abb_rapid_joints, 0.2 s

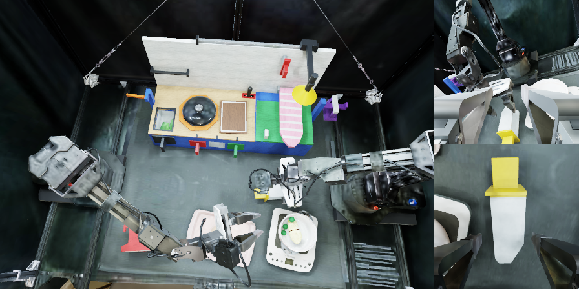R joints 0 -8 42 1 52 -6, -7 -194 78, -1 4 -100, 99 11 0, 60. L joints -32 18 8 97 52 -87, -146 -81 257, 34 -92 -17, -86 -23 -46, 32. Camera -230 26 990, 38 1 -93, 6 -100 1
T_ROB_R: MoveAbsJ [0.4,-7.7,41.5,1.4,52.4,-6.0], vmax, fine, tool0;
T_ROB_R: g_MoveTo 60.0;
T_ROB_L: MoveAbsJ [-32.5,17.6,8.0,96.9,51.9,-86.7], vmax, fine, tool0;
T_ROB_L: g_MoveTo 32.5;

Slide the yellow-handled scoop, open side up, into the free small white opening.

T_ROB_R: MoveAbsJ [0.5,-4.6,42.5,1.1,48.5,-5.7], vmax, fine, tool0;
T_ROB_R: g_MoveTo 60.8;
T_ROB_L: MoveAbsJ [-32.7,18.4,7.7,96.9,51.7,-87.0], vmax, fine, tool0;
T_ROB_L: g_MoveTo 33.7;
